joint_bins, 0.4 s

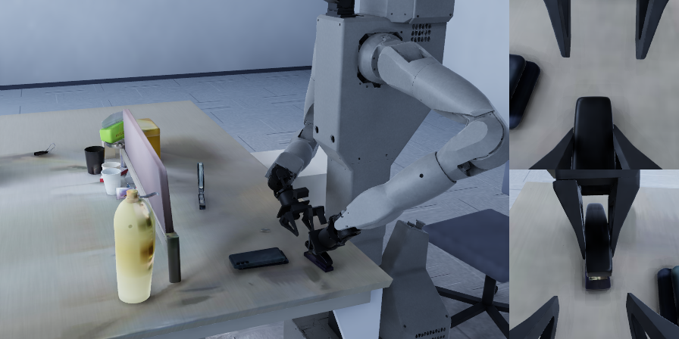R joints -2 -22 51 106 10 -24 49, 285 176 66, -9 83 -55, 99 10 -2, 55. L joints -8 78 -45 -112 24 -5 30, 284 248 43, 9 -73 -67, -99 -12 0, 27. Camera 1019 1694 887, -33 -88 -34, -94 35 0

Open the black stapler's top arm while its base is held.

122 142 135 105 133 136 125 160 128 128 128 128 128 128 128 68
